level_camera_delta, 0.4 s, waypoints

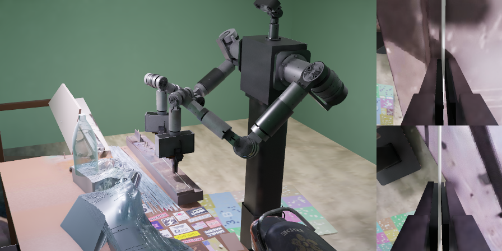R -119 795 1901, -1 100 -1, -100 -1 7, 2. L -54 792 1644, -1 100 2, -92 0 -40, 2. Camera 857, 0 34 94, 100 0 0

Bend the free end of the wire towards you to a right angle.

R536501490500546499498 L501500499500501500498
